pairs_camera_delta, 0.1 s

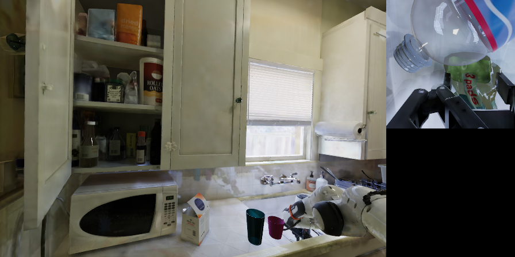R 691 733 973, 13 97 19, -41 -12 91, 60. Camera 743, 3 -100 -1

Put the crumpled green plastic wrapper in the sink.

position x=-7 y=-1 z=+20 rotation rx=+1.7 ry=-0.4 rz=-0.4 grip=-39
